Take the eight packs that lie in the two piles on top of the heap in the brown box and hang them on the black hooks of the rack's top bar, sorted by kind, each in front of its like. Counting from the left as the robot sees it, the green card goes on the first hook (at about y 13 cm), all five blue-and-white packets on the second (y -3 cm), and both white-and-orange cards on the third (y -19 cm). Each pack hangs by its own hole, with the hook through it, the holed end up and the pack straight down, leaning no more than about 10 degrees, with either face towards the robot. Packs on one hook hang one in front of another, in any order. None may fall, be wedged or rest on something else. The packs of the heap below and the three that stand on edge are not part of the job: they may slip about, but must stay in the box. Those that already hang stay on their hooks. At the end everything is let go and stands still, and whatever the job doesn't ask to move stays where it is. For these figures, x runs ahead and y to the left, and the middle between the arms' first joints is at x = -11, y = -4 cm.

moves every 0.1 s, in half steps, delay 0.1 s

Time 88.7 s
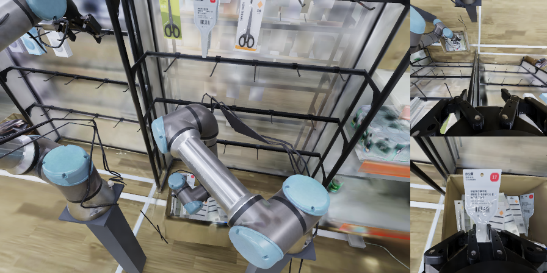C544 R473784423507596528599496489030 L399577453506588547401499515087

R500444512508502501490
R499468508
R499482504
R499488504
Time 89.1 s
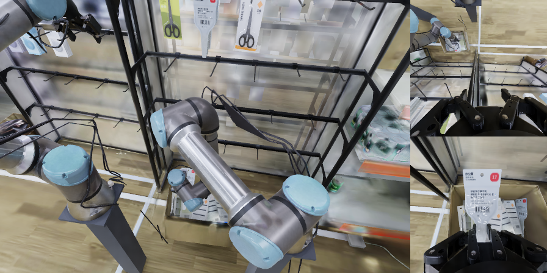C544 R474778425507595531599497488030 L399577453506588547401499515087

R498492502
R498494502
R498496502
hold
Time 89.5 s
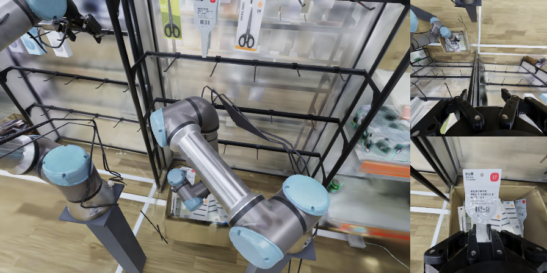C544 R473777425507595531599497488030 L399577453506588547401499515087

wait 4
R502484500
R504464499502500500490
R510420500506500501490
R516380502508502501490
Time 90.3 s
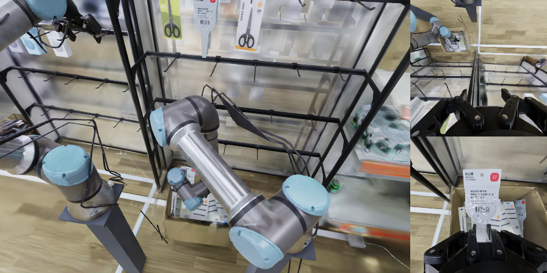C544 R473774425507595532599497488030 L399577453506588547401499515087

R521338503512502500490
R525308504514502500490
R529288504516502500490
R531278503518502497490
